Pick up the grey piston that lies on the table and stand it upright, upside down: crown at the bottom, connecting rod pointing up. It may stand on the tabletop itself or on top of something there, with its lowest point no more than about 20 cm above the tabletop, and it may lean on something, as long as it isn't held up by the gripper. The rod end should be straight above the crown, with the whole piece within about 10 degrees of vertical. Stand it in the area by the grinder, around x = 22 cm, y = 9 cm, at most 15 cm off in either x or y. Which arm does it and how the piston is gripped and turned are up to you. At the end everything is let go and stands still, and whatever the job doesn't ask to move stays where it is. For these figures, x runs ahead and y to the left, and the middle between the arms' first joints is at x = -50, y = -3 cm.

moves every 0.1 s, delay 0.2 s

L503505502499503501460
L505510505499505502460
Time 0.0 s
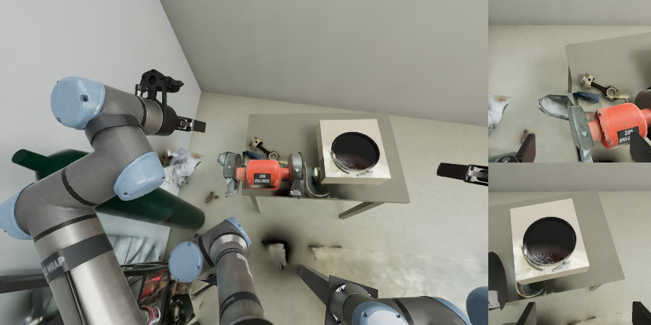C565 R606617289513588545596499473087 L445618334515588545596497474088

L507512506499506503460
L508516507498508503490
L509518508498509503471
L510519509498510504485
L511520509498510504500
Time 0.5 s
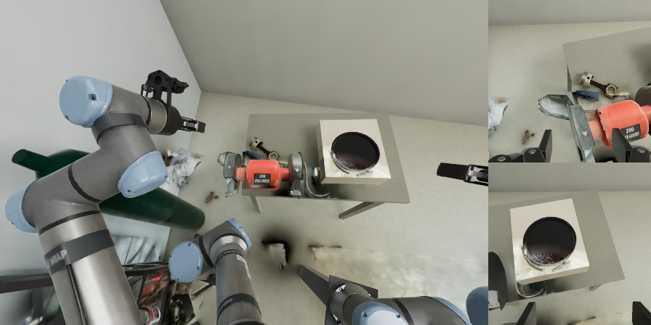C565 R606617289513588545596499473087 L447620335516589544595498469054

L511521509498511504500
L510518508498509504500
L510518508498509504500
L510518508497509504500
L510519509497510504500
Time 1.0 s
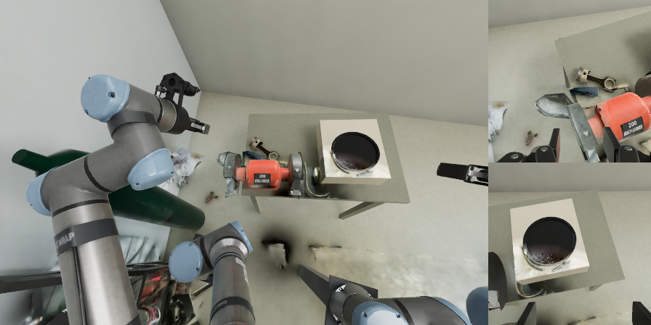C565 R606617289513588545596499473087 L450626337516590540591501460045

L510520509497510504500
L511521510497511504500
L510520509498510504500
L511520509498510504500
L511520509498510504500
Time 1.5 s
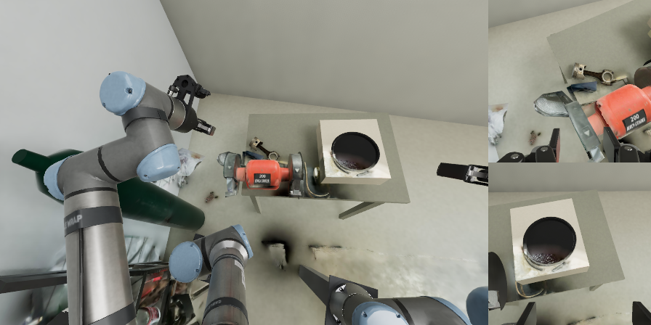C565 R606617289513588545596499473087 L453631340516592536587504451045

L511521509498510504500
L511521509498511504500
L511521509497511504500
L510521509497510504500
L510521509497510504500
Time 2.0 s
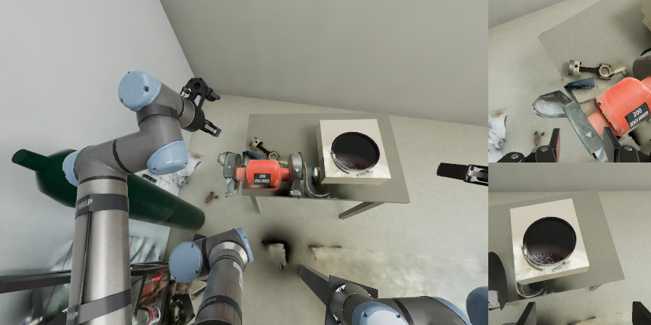C565 R606617289513588545596499473087 L456637343516593532581506442045

L510521509498510504500
L511521509498510504500
L511521509498511504500
L511521509498511504500
L511520509498510504500
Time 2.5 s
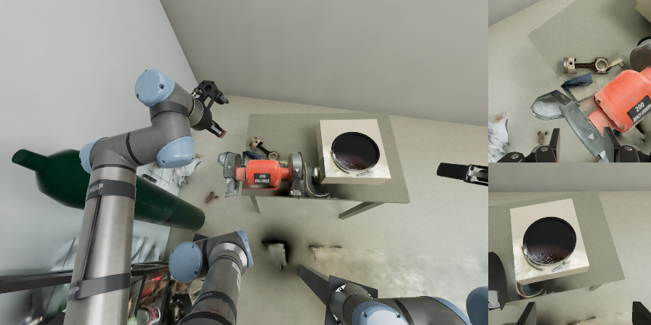C565 R606617289513588545596499473087 L459643345516595528574508433045

L510520509498510504500
L510521509497510504500
L511521509497510504500
L511521509497511504500
L511520510498511504500
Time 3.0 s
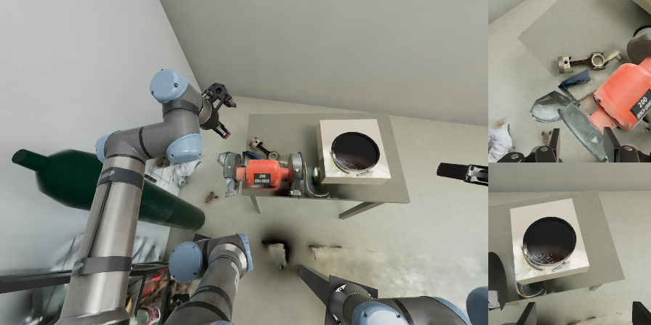C565 R606617289513588545596499473087 L462649348515596525566509426045

L510519510498510504500
L510519510498510504500
L510519510498510504500
L511519510498510504500
L511519510498511504500
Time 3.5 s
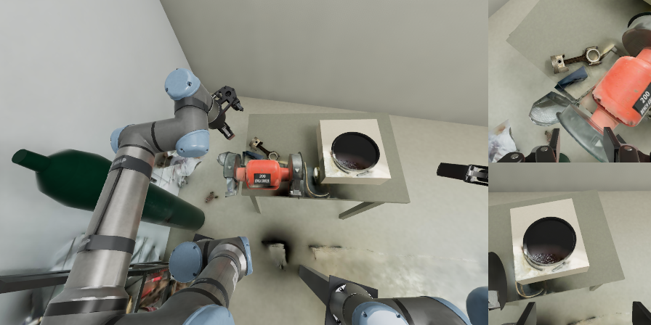C565 R606617289513588545596499473087 L465655351513597520558509419045

L511520510498511504500
L510519510498510504500
L510519510498510504500
L511519510498510504500
L511519510498510504500
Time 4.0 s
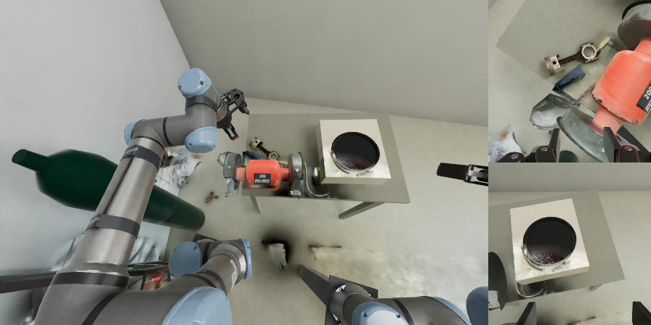C565 R606617289513588545596499473087 L468661353511598517548510413045

L511519510498511504500
L511520510498511504500
L510519510498510504500
L510519510498510504500
L511519510498510504500
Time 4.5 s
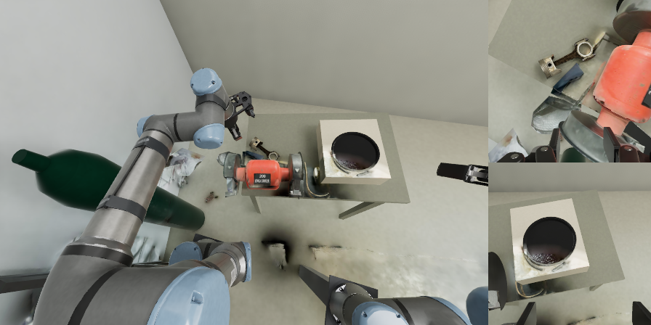C565 R606617289513588545596499473087 L471667356509599513538509408045

L511519510498510504500
L511519510498511504500
L511519510498511504500
L510519510498510504500
L510519510498510504500
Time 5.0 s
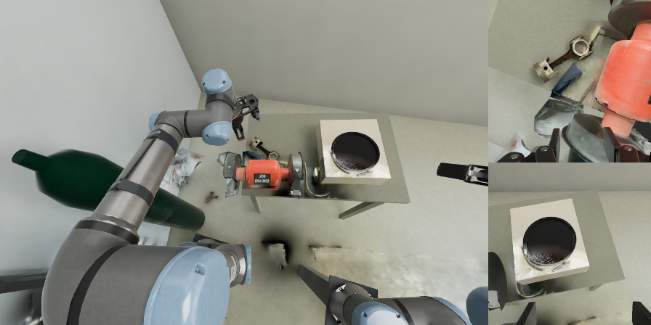C565 R606617289513588545596499473087 L474673359506599510528508404045

L510519510498510504500
L511519510498510504500
L511520510498511504500
L511520510497511504500
L511519510498510504500
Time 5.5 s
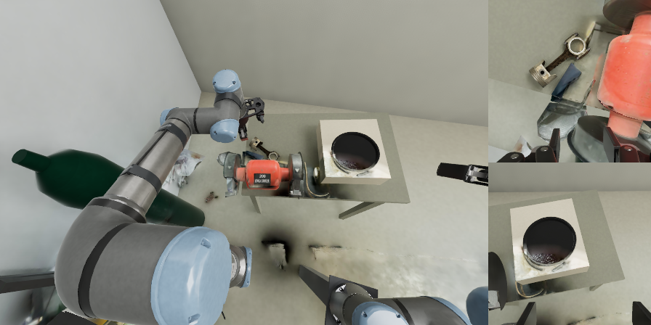C565 R606617289513588545596499473087 L477679362503600508517507402045

L510519510498510504500
L510519510498510504500
L510520510498510504500
L511520510498510504500
L511521510498511504500
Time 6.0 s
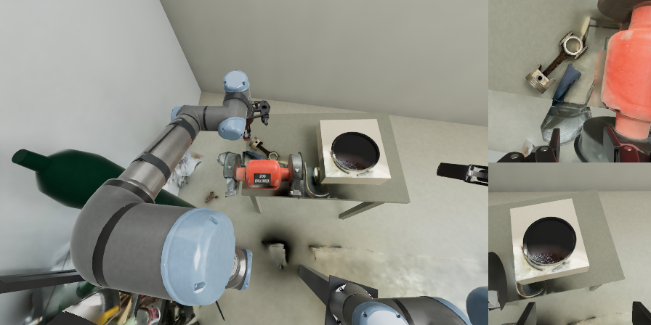C565 R606617289513588545596499473087 L480685364499600505507505400045

L511520510498510504500
L511520510498510504500
L510520510498510504500
L510521510498510504500
L510521510498511504500
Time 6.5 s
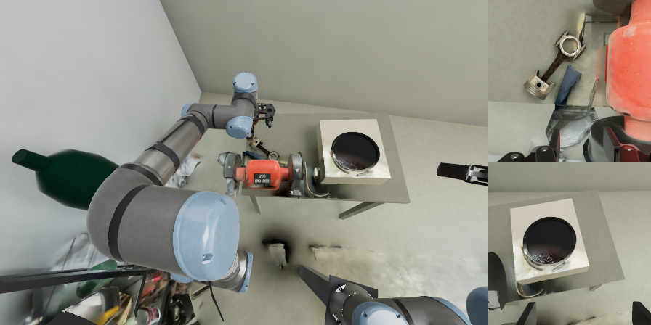C565 R606617289513588545596499473087 L484691367496600503496503400045

L510521510498511504500
L511521510497511504500
L508516508498508503500
L508516508498508503500
L508517508498508503500
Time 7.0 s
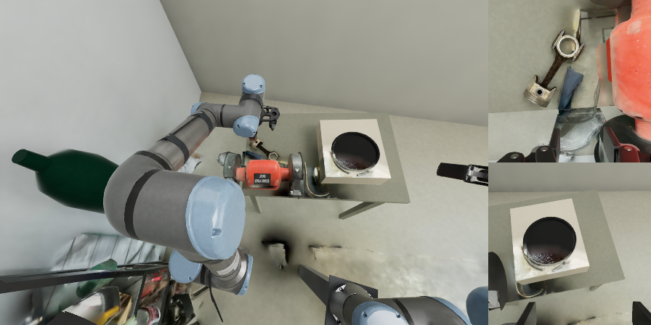C565 R606617289513588545596499473087 L486697370492600502485500401045

L509518508498508504500
L509520509498509504500
L510521509498509504500
L510521509498510504500
L508517508499508503500
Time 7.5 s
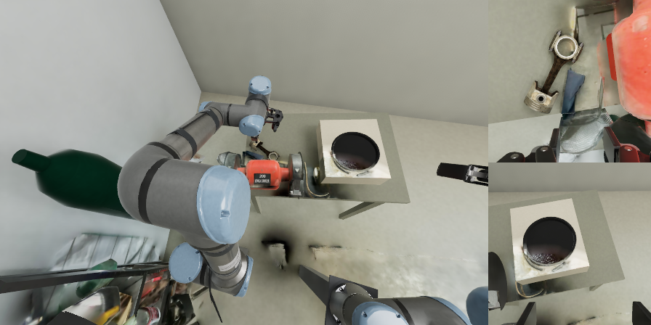C565 R606617289513588545596499473087 L489702372488599500477497403045

L508517508499508503500
L508518508498508503500
L509519509498509503500
L509521509498509504500
L510521509498510504500
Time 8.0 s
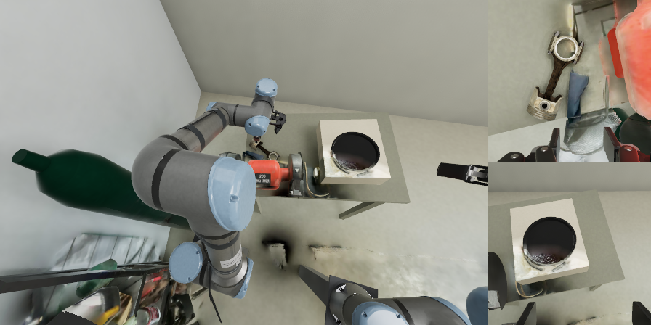C565 R606617289513588545596499473087 L491707375485599500469495405045

L510522509498510504500
L508519508498508503500
L508519508498508503500
L508519508498508503500
L508520508498508503500
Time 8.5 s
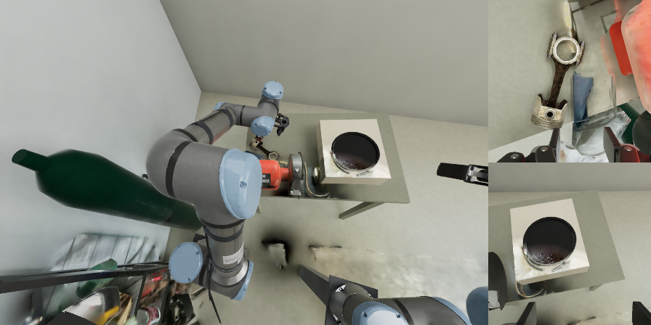C565 R606617289513588545596499473087 L494714377481598499460491409045

L508521509498509503500
L509522509498509504500
L509522509498509504500
L509522509499509504500
L508522508499508503500
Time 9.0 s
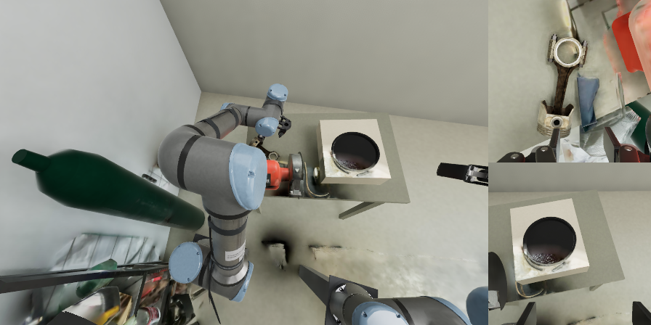C565 R606617289513588545596499473087 L496719379478598499453488413045

L507521507499508503500
L506520507499507502500
L505519506499506502500
L505518506499506502500
L504516505499505502500
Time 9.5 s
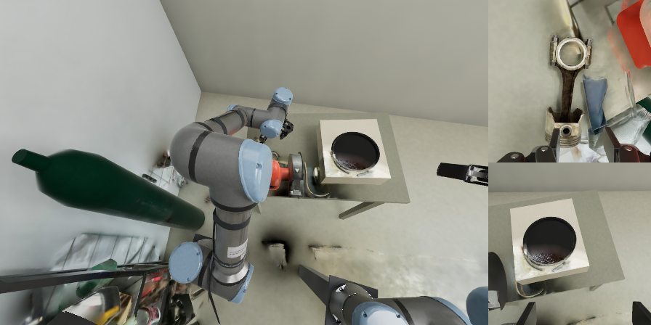C565 R606617289513588545596499473087 L498726382475597499446485417045

L504515504499505502500
L504513504499504502500
L503512504499504502500
L503511504499503501500
L503510503499503501500
